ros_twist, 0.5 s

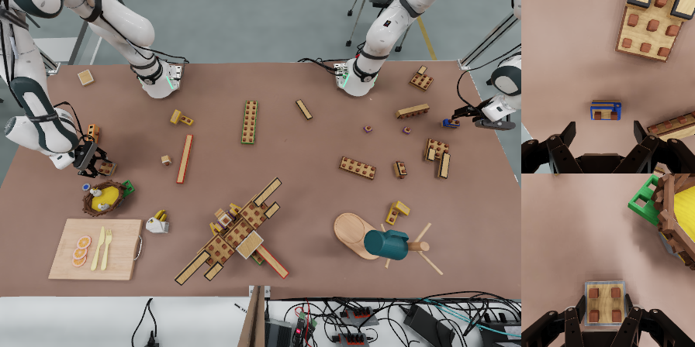R 461 -720 13, 5 25 -97, 98 -20 0, 63. L 250 956 81, -26 4 -97, -17 -99 0, 89. Camera 827 28 939, -34 -2 -94, 0 100 -2

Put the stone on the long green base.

right_twist: {linear: {x: -0.018, y: 0.076, z: 0.086}, angular: {x: -0.03, y: -0.01, z: 0.19}}
right_gripper: {position: 0.022}
left_twist: {linear: {x: 0.000, y: 0.000, z: 0.000}, angular: {x: 0.00, y: 0.00, z: 0.00}}
left_gripper: {position: 0.089}
